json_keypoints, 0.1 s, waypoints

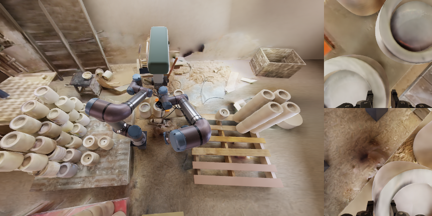R 273 -18 339, 0 0 -100, 71 71 0, 25. L 427 218 334, 1 1 -100, -71 70 0, 28. Camera -356 -5 1403, 52 -1 -86, 0 -100 0
{"right": {"points": [273.8, -18.6, 459.2, 257.5, -34.3, 339.2, 289.4, -2.1, 339.3]}, "left": {"points": [426.6, 217.0, 454.4, 410.4, 234.5, 334.4, 444.2, 201.1, 334.4]}}

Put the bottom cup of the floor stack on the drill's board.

{"right": {"points": [274.0, -18.7, 449.6, 251.0, -40.5, 329.6, 295.8, 4.4, 329.7]}, "left": {"points": [426.9, 217.1, 444.8, 404.9, 240.6, 324.9, 449.6, 195.4, 324.7]}}
